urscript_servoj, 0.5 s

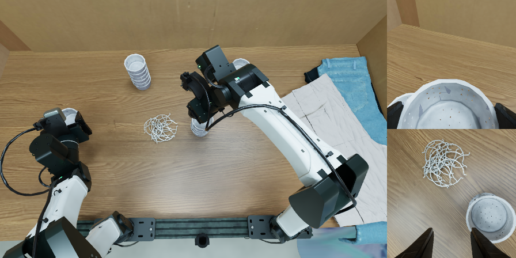R joints 32 106 99 -63 -17 -7, 337 16 217, 12 43 -90, 68 -69 -23, 31. L joints 32 76 24 33 10 3, 339 425 168, 88 34 -32, 36 -93 0, 75. Camera 75 32 801, 33 -2 -94, -2 -100 1
servoj([0.5654, 1.8489, 1.7358, -1.0955, -0.3051, -0.1267]) # right
rq_move(167) # right
servoj([0.5549, 1.3247, 0.4161, 0.5724, 0.1735, 0.0582]) # left
rq_move(44) # left

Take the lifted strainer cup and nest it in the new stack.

servoj([0.7076, 1.8245, 1.7914, -1.0868, -0.2228, 0.0892]) # right
rq_move(164) # right
servoj([0.4974, 1.0776, 0.3955, 0.2079, 0.6988, 0.3342]) # left
rq_move(86) # left
